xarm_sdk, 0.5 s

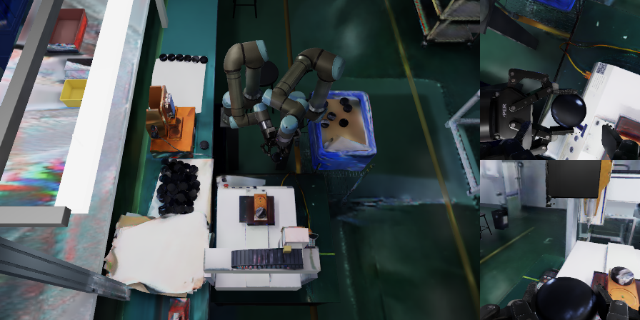R 449 58 265, 89 31 -34, 34 -94 0, 61. L 451 62 367, -10 -3 -99, 93 34 -11, 75. Camera 1319 -154 1963, -45 0 -89, 0 100 0
right.set_servo_cartesian([449.1, 57.6, 265.3, 179.4, -69.9, 20.2])
right.set_gripper_position(594)
left.set_servo_cartesian([450.6, 61.7, 367.1, -173.9, -0.1, 110.1])
left.set_gripper_position(727)

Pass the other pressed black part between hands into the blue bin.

right.set_servo_cartesian([448.8, 58.1, 265.3, 179.5, -70.0, 20.1])
right.set_gripper_position(471)
left.set_servo_cartesian([449.5, 58.9, 265.3, -173.9, -0.1, 110.1])
left.set_gripper_position(724)
